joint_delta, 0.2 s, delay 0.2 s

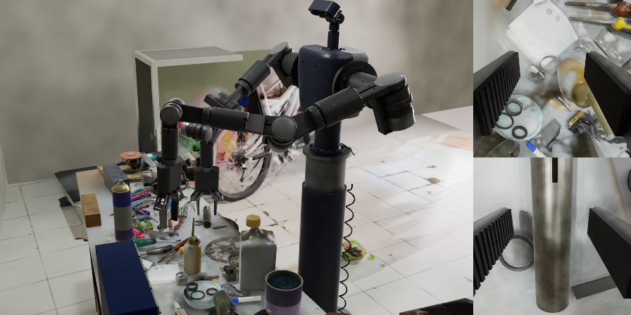R joints -34 109 44 -40 23 99 149, 488 -28 31, -3 -14 -99, -96 29 -2, 56. L joints -158 -94 129 -35 -35 94 22, 704 294 186, 5 -4 -100, -74 -67 -1, 51. Camera 994 1675 901, -32 -88 -34, -94 35 0

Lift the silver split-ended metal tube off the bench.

R493501498511496486498493 L500500500500500500500501
